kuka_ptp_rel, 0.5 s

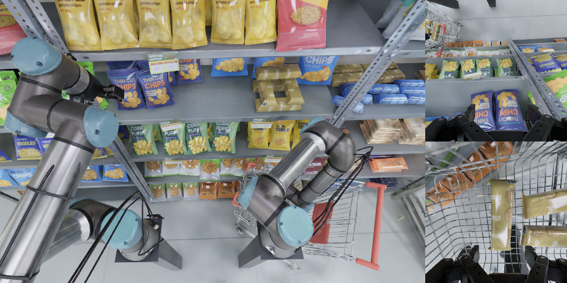R joints 43 2 107 -179 -87 163, 314 -392 -605, -20 28 -94, -52 -84 -14, 77. L joints 72 -127 113 -102 -83 -15, 366 331 309, 45 -2 -89, 2 100 -1, 88. Camera -160 -4 877, 53 -1 -85, -2 -100 1

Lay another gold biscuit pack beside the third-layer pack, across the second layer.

R: PTP_REL {A1 -0.10, A2 2.72, A3 -3.21, A4 0.54, A5 0.06, A6 -0.12}
